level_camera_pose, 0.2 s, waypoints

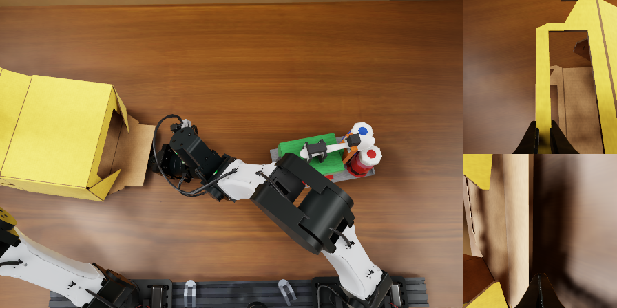R -191 897 275, -79 56 24, 56 82 -7, 0. L -568 770 344, 9 72 69, 99 1 -14, 9. Camera 917, 0 95 31, 100 0 0
R452724319421556524556582493000 L358693336509572569599501486009

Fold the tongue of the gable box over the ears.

R449725319423558526558581490000 L358692336509572569599501487000
